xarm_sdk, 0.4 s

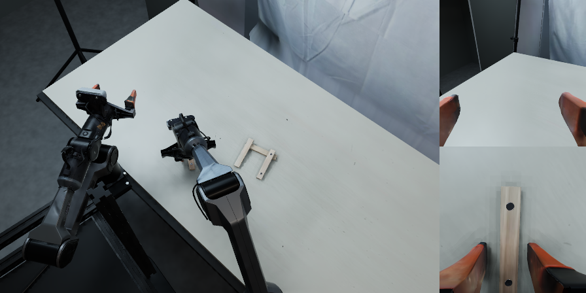R 220 173 13, 14 17 -98, 82 -58 1, 36. L 154 395 202, 84 52 -17, 52 -85 0, 100. Camera -161 -305 1074, 38 35 -86, 68 -73 0
right.set_servo_cartesian([219.6, 173.4, 12.9, 179.1, -12.6, 54.9])
right.set_gripper_position(307)
left.set_servo_cartesian([153.6, 394.6, 202.2, -179.2, -80.5, 30.7])
left.set_gripper_position(849)

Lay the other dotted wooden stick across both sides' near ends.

right.set_servo_cartesian([221.7, 172.9, 7.1, 179.6, -12.7, 54.3])
right.set_gripper_position(48)
left.set_servo_cartesian([153.5, 394.9, 202.3, -178.7, -80.5, 30.3])
left.set_gripper_position(850)
